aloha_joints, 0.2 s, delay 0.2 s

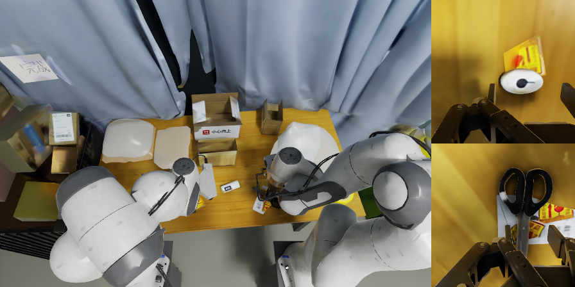R joints 71 -15 -66 -173 -47 162 -10, 269 -204 53, 0 1 -100, -87 50 1, 48. L joints 22 -13 -72 -172 -43 164 -108, 236 135 46, 0 1 -100, -99 -16 -1, 77. Camera -120 28 1127, 51 0 -86, 1 -100 0
[0.383, -0.220, -1.256, -3.008, -0.751, 2.869, -1.884, 0.88, 1.231, -0.261, -1.144, -3.016, -0.817, 2.819, -0.177, 0.54]

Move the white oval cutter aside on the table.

[1.145, -0.050, -1.842, -3.035, -0.305, 3.048, -2.140, 0.89, 1.724, -0.009, -1.427, -3.035, -0.230, 3.048, -0.544, 0.41]
